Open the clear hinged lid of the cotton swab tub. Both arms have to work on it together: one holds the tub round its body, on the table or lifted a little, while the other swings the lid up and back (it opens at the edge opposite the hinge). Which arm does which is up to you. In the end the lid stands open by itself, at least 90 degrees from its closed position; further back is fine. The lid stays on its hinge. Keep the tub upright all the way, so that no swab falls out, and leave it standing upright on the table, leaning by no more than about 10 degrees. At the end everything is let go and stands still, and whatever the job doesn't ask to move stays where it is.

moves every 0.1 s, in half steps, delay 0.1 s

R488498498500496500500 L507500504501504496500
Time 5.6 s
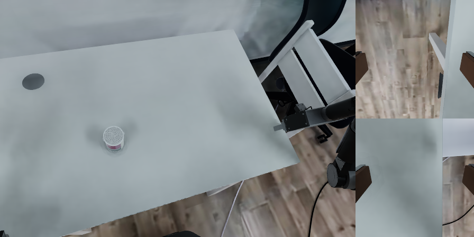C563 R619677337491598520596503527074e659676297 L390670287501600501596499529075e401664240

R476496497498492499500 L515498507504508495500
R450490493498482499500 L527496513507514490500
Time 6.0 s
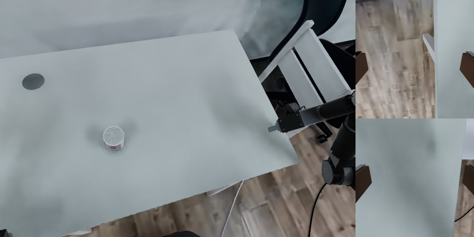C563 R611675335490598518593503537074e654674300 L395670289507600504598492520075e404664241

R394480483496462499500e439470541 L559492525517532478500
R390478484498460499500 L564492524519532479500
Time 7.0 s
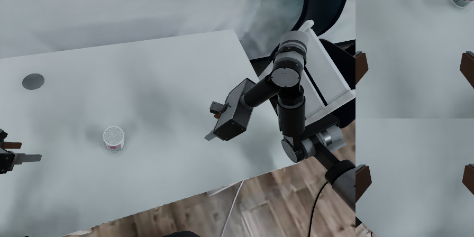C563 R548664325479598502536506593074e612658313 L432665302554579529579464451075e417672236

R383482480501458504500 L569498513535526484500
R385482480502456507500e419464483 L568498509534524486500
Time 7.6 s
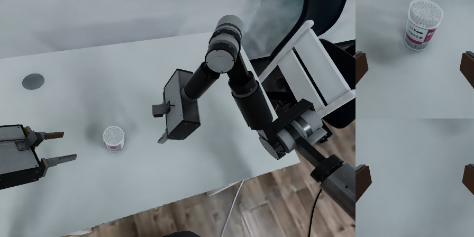C563 R509658319472596492487504599074e589644310 L455664306575553539556480420075e426683223

R411488484502468507500 L553500504530512491500e510526455
R426490487502474507500e431480447 L546500502524510491500e495522456
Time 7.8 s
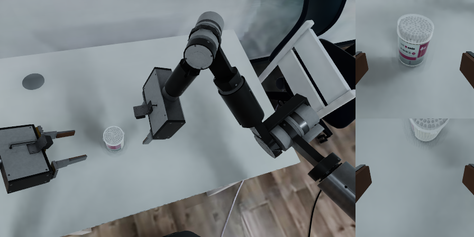C563 R498657318471595490473502596074e582639308 L461663307579545542551489415075e429685219

R436492484500480506500 L536506499519508493500
R457496489501486503500 L523504501514504496500
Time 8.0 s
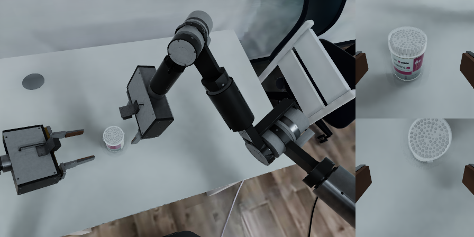C563 R490656317469594488465500593074e575637302 L466663307582538543548495412075e429687215

R475496492501490503500 L515502500509502499500e483508480
R489498496 L508500501e477506486
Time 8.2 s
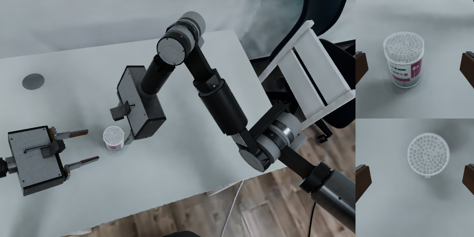C563 R486656316469594487460499592074e571636298 L468663308583535543547499412075e429688213

hold
hold
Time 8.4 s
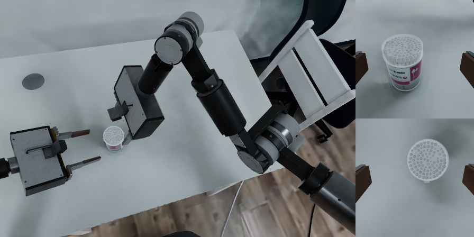C563 R485655315469594487459499591074e570635297 L469663308583535543546500411075e427689212

hold
R499508504 L503514505
R496516505 L507528511
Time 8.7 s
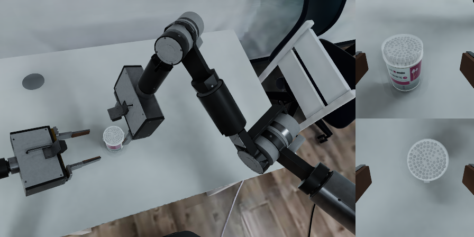C563 R485656315469594487459499591074e570635297 L469664308583535543546500411075e427689212

R494526506 L514540517
R493534508 L518550522e488506484
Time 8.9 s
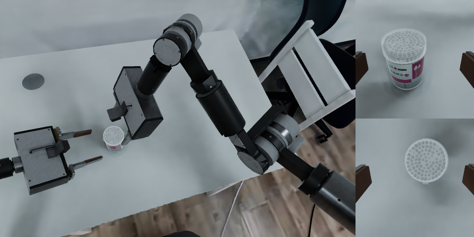C563 R485658316468594487459499591074e570636297 L470668309583535543546500411075e428689211

R493538508 L524550524e483506486
R492538506 L526550525
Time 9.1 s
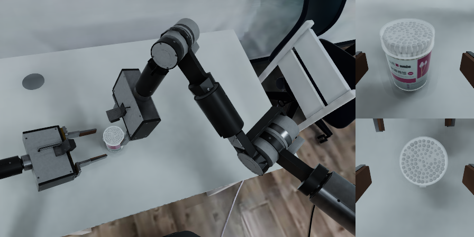C563 R484661317468594487459499591074e570637297 L472673312583534544546500411075e427690209

R491538503499500497495 L532544525
R489538503499500497495 L538538525499500497500
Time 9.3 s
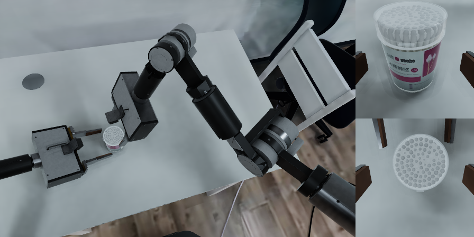C563 R483666318469594487459499591073e571639296 L475678315583535544546500411075e428690209

R490536499 L530526518499500497485e490500499
R492534498 L522514511500500500485e475500498
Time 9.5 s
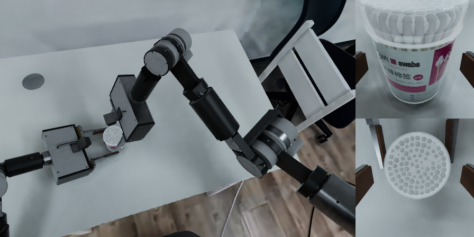C563 R481670318469594486459500591071e570639296 L479682318583534544547499412070e429690209

R494524498 L510508503499500502480
R495516496 L503502499500500500484
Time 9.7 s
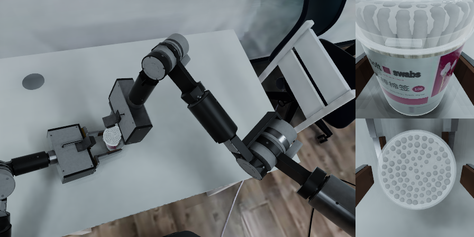C563 R481673318469594486459500591070e570640295 L481683319583534544547499412057e427690209

R497508497 L500500500500500500492
Re506500508 L500500500500500500492e487498500
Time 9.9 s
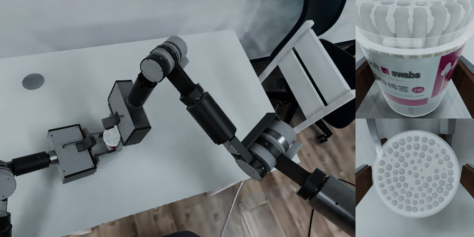C563 R480674317469594486459500591070e571641295 L481683319583534544547499412053e427690209

Re506500508 L500500500500500500493e487500500
R503500503
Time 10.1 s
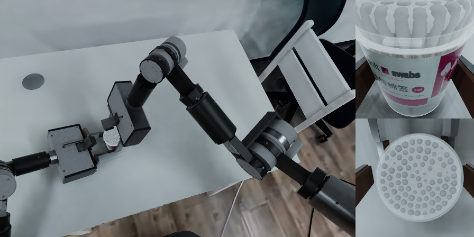C563 R480674317469594486459500591070e571641295 L481683319583534544547499412053e426690209

hold
hold
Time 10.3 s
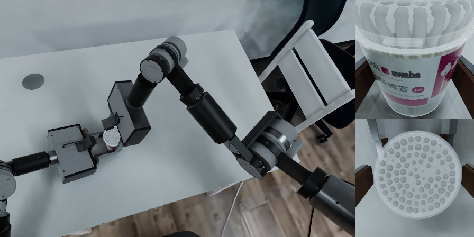C563 R480674317469594486459500591070e571641295 L481683319583534543547499411053e426690209

hold
hold
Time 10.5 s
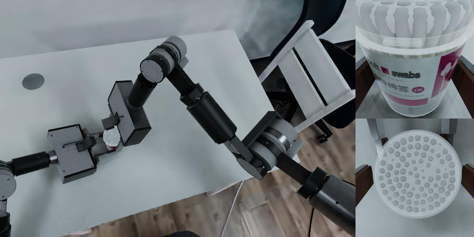C563 R480674317469594486459500591070e571641295 L481683319583534544547499412053e426690209

hold
hold
R498500499500500500483
